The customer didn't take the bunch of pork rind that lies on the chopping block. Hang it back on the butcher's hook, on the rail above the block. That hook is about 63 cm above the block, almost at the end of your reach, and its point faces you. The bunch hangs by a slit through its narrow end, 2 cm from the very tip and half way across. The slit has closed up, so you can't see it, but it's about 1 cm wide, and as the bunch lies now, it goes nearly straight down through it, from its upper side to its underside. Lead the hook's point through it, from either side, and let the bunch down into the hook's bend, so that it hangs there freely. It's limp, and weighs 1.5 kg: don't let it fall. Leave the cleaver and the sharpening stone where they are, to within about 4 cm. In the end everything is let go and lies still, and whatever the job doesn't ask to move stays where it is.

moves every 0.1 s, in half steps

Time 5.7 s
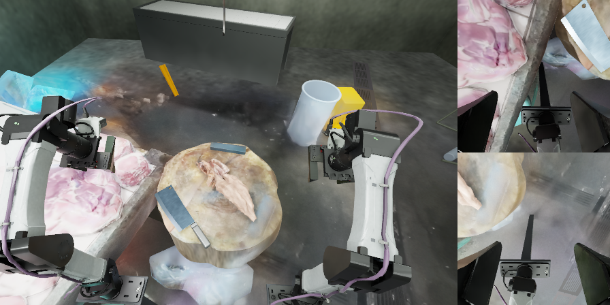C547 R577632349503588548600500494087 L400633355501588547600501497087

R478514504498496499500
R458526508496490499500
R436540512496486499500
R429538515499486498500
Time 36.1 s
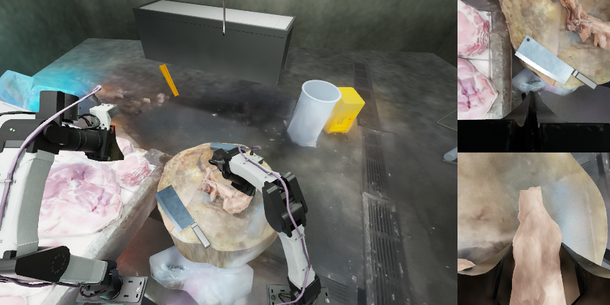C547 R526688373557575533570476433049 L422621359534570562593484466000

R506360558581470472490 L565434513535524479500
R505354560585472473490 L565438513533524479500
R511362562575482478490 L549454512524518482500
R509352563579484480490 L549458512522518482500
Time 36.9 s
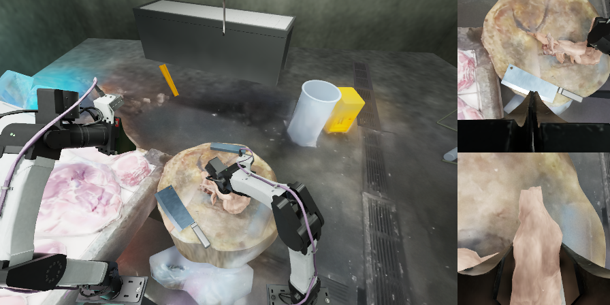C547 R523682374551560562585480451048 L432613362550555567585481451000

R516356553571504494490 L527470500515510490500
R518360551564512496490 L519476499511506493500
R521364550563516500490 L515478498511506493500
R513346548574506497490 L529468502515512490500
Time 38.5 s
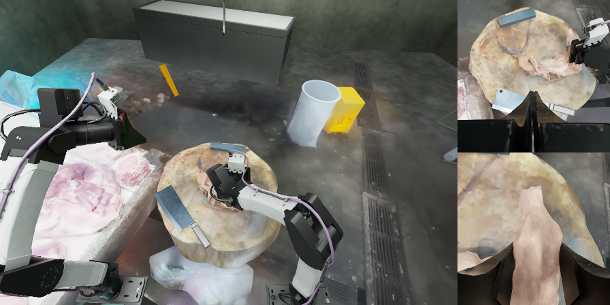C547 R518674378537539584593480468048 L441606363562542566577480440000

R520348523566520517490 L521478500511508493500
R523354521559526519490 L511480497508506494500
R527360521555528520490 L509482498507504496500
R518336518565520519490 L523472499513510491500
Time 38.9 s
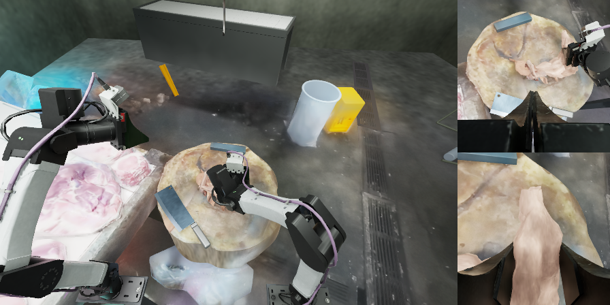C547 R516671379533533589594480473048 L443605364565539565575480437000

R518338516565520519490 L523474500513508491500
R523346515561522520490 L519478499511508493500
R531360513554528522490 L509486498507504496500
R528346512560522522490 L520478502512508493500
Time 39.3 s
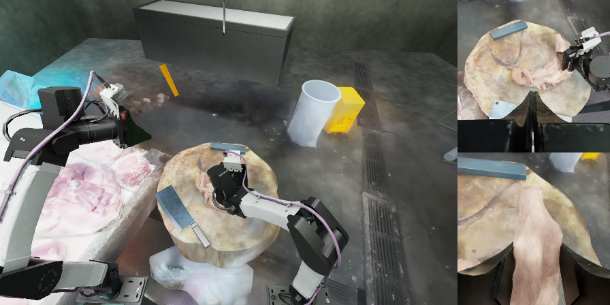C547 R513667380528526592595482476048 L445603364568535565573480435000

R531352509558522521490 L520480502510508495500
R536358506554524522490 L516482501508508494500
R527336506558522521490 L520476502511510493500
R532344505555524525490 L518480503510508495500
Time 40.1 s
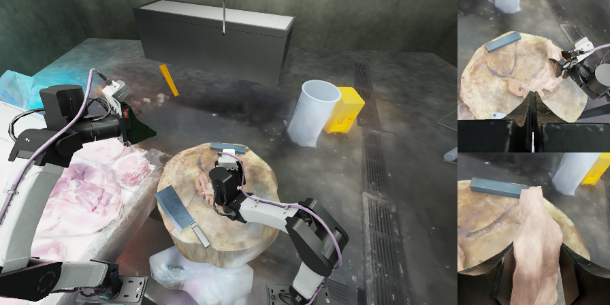C547 R509659381521512597596479482048 L450600364573528563568481429000

R535352500551524532490 L512486501507506496500
R535350500551524534490 L513482500508506494500
R538360499548524535490 L511484499507504496500
R528338498555520533490 L522478502511508493500
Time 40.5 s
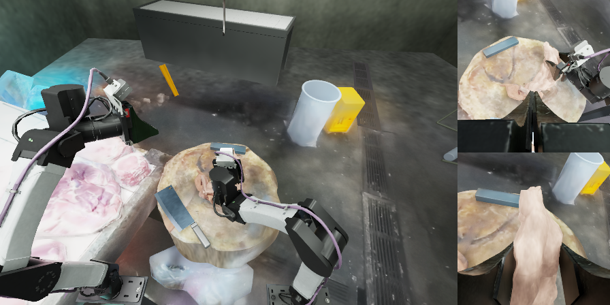C547 R507655382519507598596478483048 L451599365575525562566482427000

R530344498552520534490 L518482501508508494500
R534354498550522536490 L514486502507506496500
R527340500554518537490 L520482504511508493500
R530348498549518538490 L518486503508506494500
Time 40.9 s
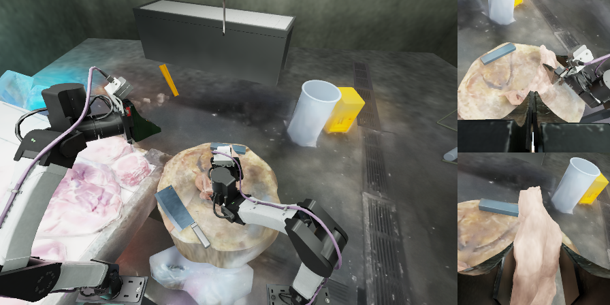C547 R506650382517500598596477483048 L454597365577521560563483424000

R530356498547518539490 L514488502506506495500
R526348497551516540490 L514484502508506494500
R528352498549516539490 L512486503507504496500
R528356498548516541490 L510490503505504497500
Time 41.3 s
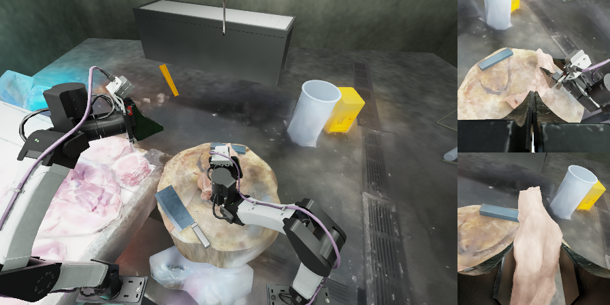C547 R505648382516497599596476483048 L455595365579518559561484423000

R532360497545518545490 L506494502
R524334497552514542490 L516486503508506494500
R524336497552514542490 L515486505508506494500
R526338497550514544490 L513490504506506495500
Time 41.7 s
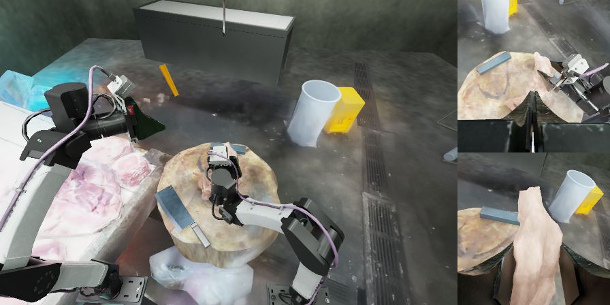C547 R504647382516495599595474483048 L457595365580516558560484421000

R530342496548514548490 L508492502
R532346497547514547490 L505496504
R533346495547514547490 L503496503
R533348495547514547490 L503498503
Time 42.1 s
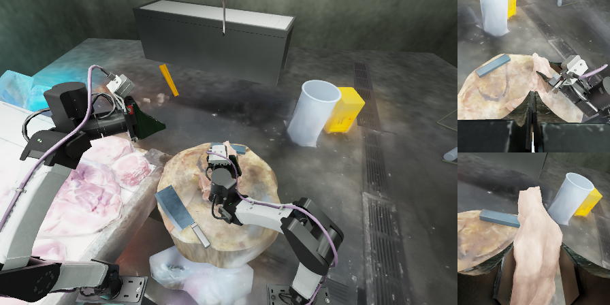C547 R503644382516493598595474483048 L457594365581514557558485420000

R533354495544514548490 L503500503
R519342491551508546490 L515492506506504495500
R506348487551502540490 L521488506508508494500
R494340484554496535490 L531482509511512491500
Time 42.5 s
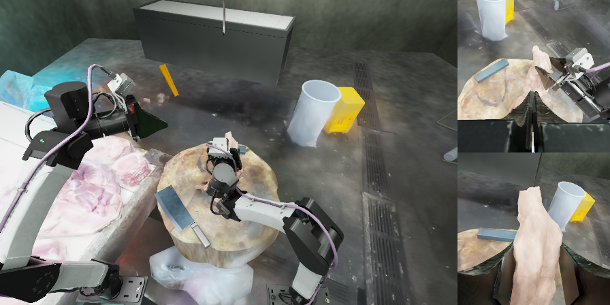C547 R504635383521486597595479476048 L459592365582512555557486419000

R488336484557490532490 L535478510514514489500
R478346483557486532490 L534482512511512491500
R470340483562480531490 L536480513513512491500
R462340480567476528490 L535478515514512489500
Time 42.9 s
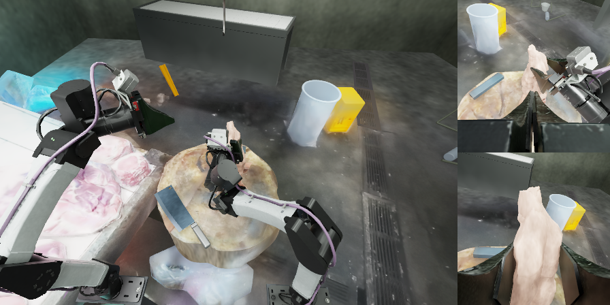C547 R505621383526476594593481469048 L465588366587503549549490414000

R458344481568472524490 L531480513514512489500
R459346477568468522490 L530482513512512489500
R459352475570466518490 L528482512511510491500
R459356475568464516490 L526484510511510493500
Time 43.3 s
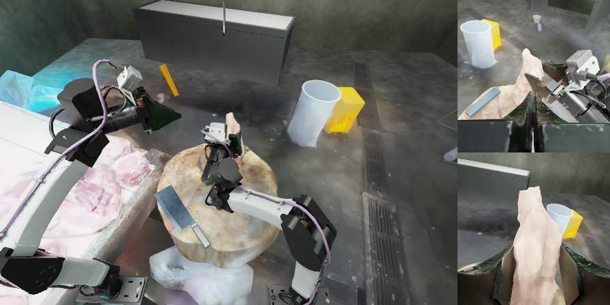C547 R504614383528470591593485466048 L469585366590496544543493410000

R455362474569464512490 L522488511508508494500
R455370474566462511490 L517492511506506495500
R455376474566462509490 L514494510504504495500
R455378474564462509490 L512496510503502497500
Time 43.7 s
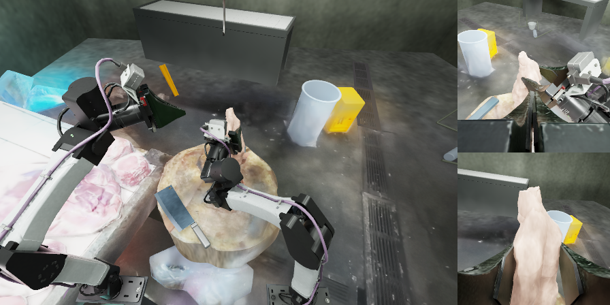C547 R504608383529465589593488465048 L473582367592491539539496408000

R454378474566460509490 L510496509503502497500
R454376474567460507490 L511500512503502497500
R454376472567460507490 L511500514
R456382472565462507490 L509504513
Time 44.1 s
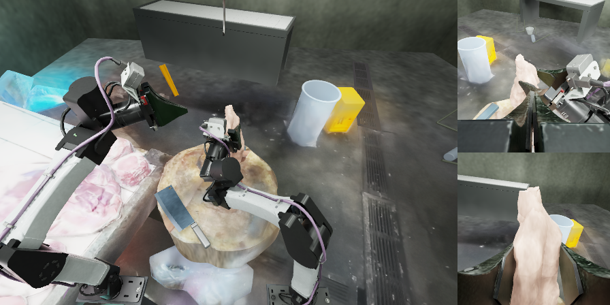C547 R503606383528462588593490466048 L474581366592488536536498407000

R456388472563462506490 L505508512
R458394473561462505490 L503506511
R458396473559462505490 L501506511
R458396473559462505490 L501508511
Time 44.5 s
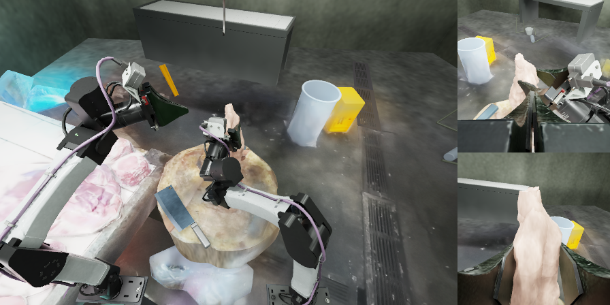C547 R503605383528460587593490466048 L475581367593488536536498407000

R458396473559462505490 L501508511
R460398474557464504490 L501506511
R462404472555464504490 L500506508
R464414473550468500490 L498502506
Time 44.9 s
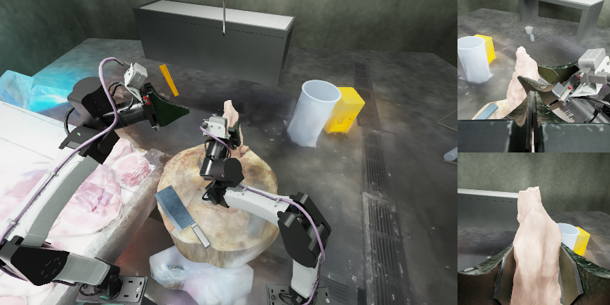C547 R502601382526455585595496469048 L475582368593488536536497407000

R466426475544470498490
R467436478537474494490
R472444481533478495490
R476452482529482494490
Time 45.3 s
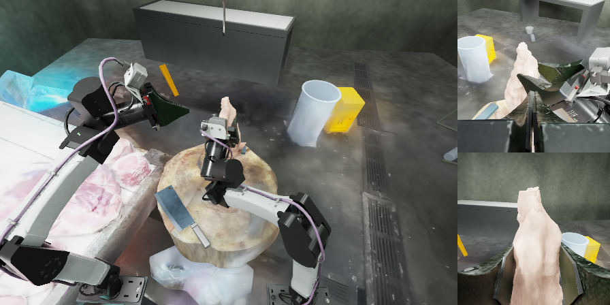C547 R500597382521449583597498474048 L475582368592488537536497407000

R482456482526484497490
R488460484523488499490
R492466483521490500490
R496470484518492501490
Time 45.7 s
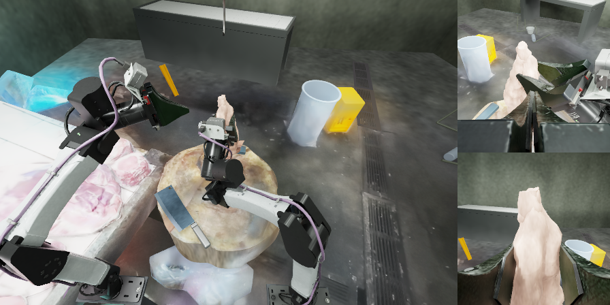C547 R498596381516445582597496478048 L475582368592488537537497407000

R498472485516494503490
R502474486515494505490
R502474486515496505490
R502474486515496505490
R502474486515496505490
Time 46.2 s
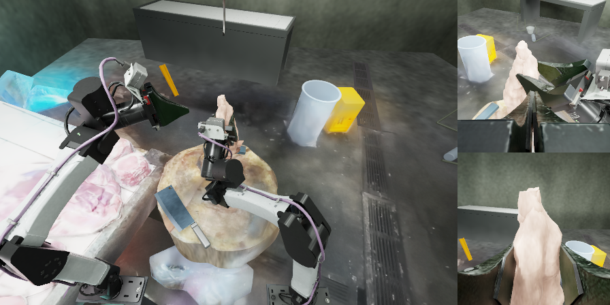C547 R498595381516445582598496478048 L475582368592488537537497407000

R502474486515494505490
R502474486515494505490
R502474486515494505490
R502474486515494505490
R502476486515494505490
R502474486515494505490
R500476485515494505490 L525496516
R500476485515494505490 L549496533
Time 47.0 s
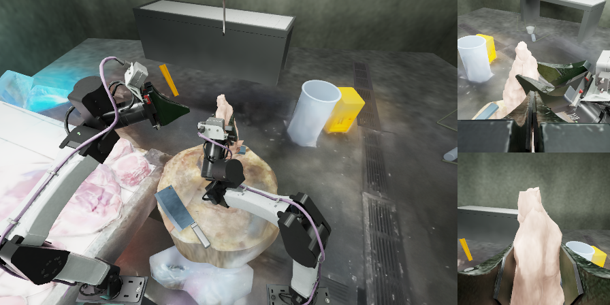C547 R498595381515445582598496479048 L476581368592488537537497407000

R502476486515496505490 L550500536
R502476486515496505490 L556512537
R502476486515496505490 L555512533
R502476486515496505490 L559502526
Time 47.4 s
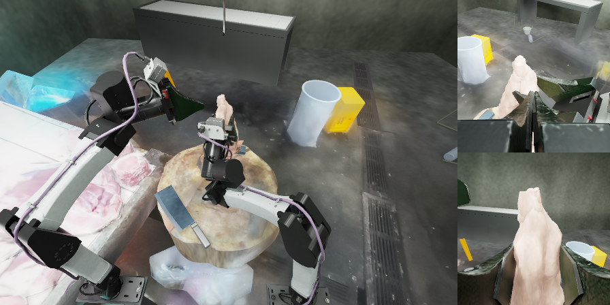C547 R498595381515445582598496479048 L485581372593488536535495407000

R502476486515496505490 L549504525
R502476486515496505490 L538508526
R502476486515496505490 L531508524506496502500
R502476486515496506490 L528508519506498502500
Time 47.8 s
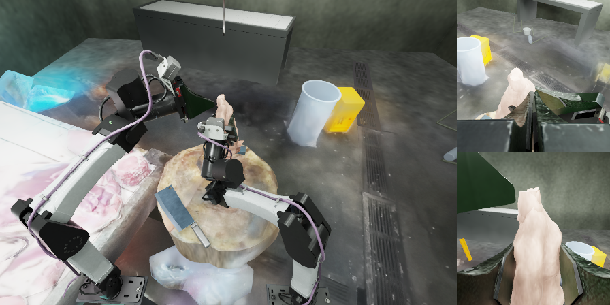C547 R498595381515445582598495479048 L492581375593488536536494407000

R502476486515496506490 L527506516506498502500
R502476486515494506490 L525502516506498502500
R504476487515494506490 L523502513508498502500
R504476487515494506490 L521504513505498504500
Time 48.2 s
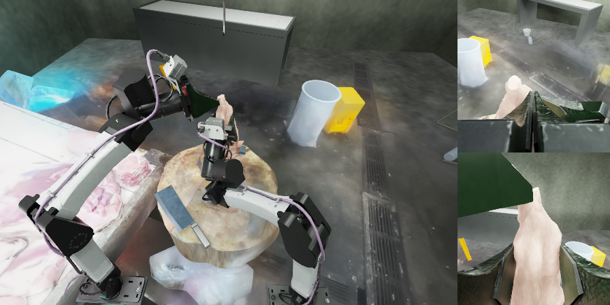C547 R498595381515445582598495478048 L495581376592488536536494407000

R502476486515494506490 L521508513505498504500
R502476486515494506490 L517510513505498504500
R502476486515494506490 L513512512505498504500
R502476486515494506490 L509510511505498504500
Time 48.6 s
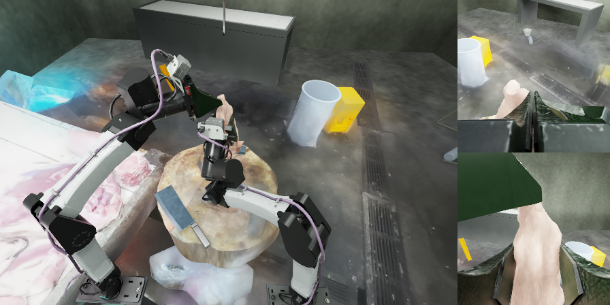C547 R498595381515445582598495478048 L497581376592488537536494407000

R502476486515494506490 L508508509505500504500
R502476486515494506490 L506508508505500504500
R502476486515494506490 L506508508505500504500
R502476486515494506490 L507508506
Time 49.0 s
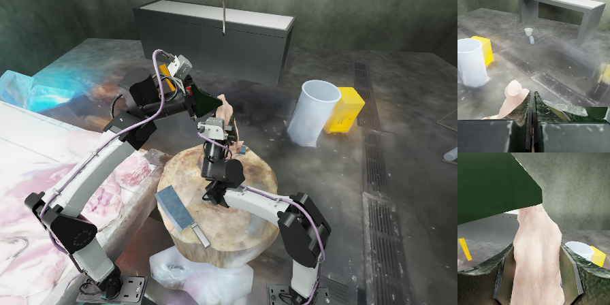C547 R498595381515445582598495478048 L498581377592488537536496407000

R502476486515494506490 L505506504
R502476486515494506490
R502476486515494506490
R502476486515494506490
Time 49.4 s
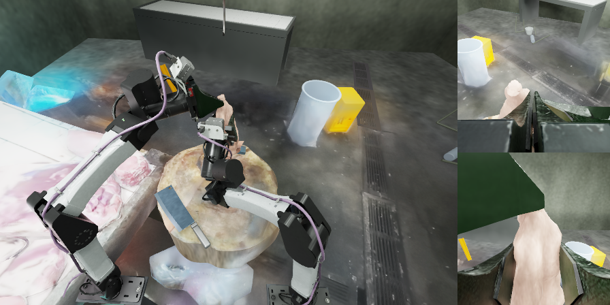C547 R498595381515445582598495478048 L498582377592489536536497407000

R502476486515494506490
R502476486515494506490
R502476486515496506490
R504476487515496506490 L498494501
R504476487515496506490 L496490505
R504476487515496506490 L498490514
R504474487515496506490 L499496525
R504476487515496506490 L500508529
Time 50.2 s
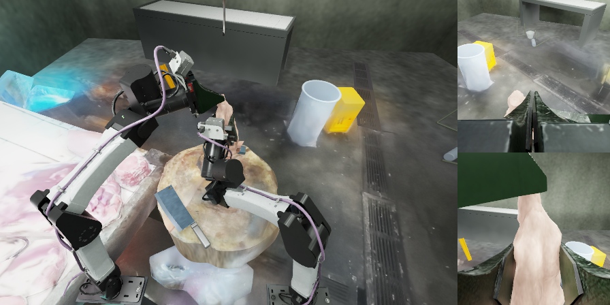C547 R498595381515445582598495478047 L499578379592486536536499407000

R504476487515496506490 L499514531495502503500
R504476487515494506490 L495516526495502503500
R502476486515494506490 L492514527
R502476486515494506490 L489518530493498502500
